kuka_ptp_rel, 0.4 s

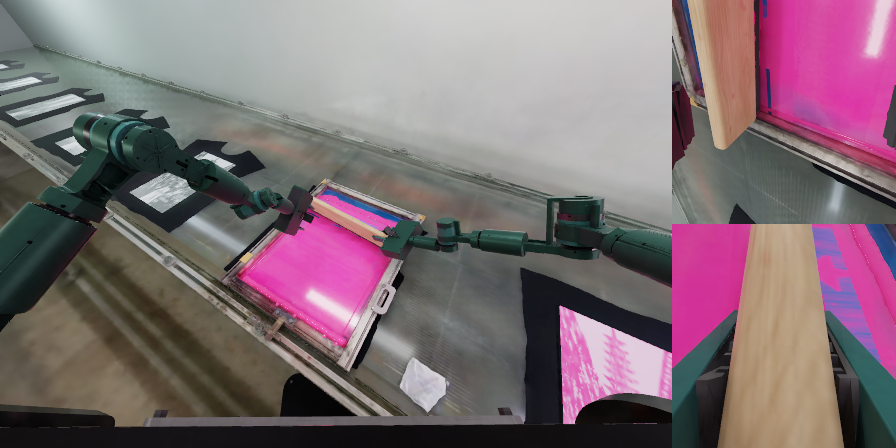R joints -39 64 3 -53 -7 1 64, 645 -175 94, 59 59 -55, 78 -59 20, 23. L joints -19 98 88 -76 -41 2 -43, 650 111 198, 53 -19 -83, -71 43 -55, 80. Torso joints 30. Base. Camera 60 -3 833, 66 0 -75, -1 -100 0

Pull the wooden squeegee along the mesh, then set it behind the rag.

R: PTP_REL {A1 -0.74, A2 -0.61, A3 -0.02, A4 -3.85, A5 -0.44, A6 2.71, A7 -0.76}
R: GRIP(17.0)
L: PTP_REL {A1 2.55, A2 0.53, A3 1.07, A4 3.19, A5 -0.38, A6 -0.82, A7 -0.24}
L: GRIP(79.8)
